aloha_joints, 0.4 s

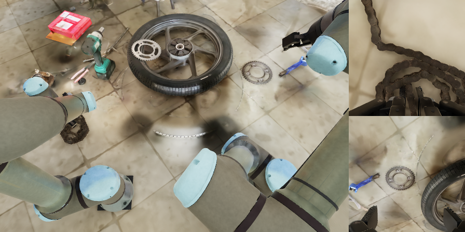R joints 45 -128 110 -96 -71 -40, 372 -368 423, 48 -3 -87, 1 100 -3, 88. L joints 108 -85 136 -141 -90 237, 320 548 18, 0 0 -100, -63 -78 1, 15. Camera -152 45 936, 48 0 -88, -3 -100 -2
[1.881, -1.491, 2.378, -2.466, -1.575, 4.143, 0.18, 0.779, -2.226, 1.927, -1.680, -1.246, -0.701, 1.00]

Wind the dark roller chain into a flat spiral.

[1.881, -1.487, 2.380, -2.474, -1.575, 4.350, 0.17, 0.779, -2.226, 1.927, -1.680, -1.246, -0.701, 1.00]
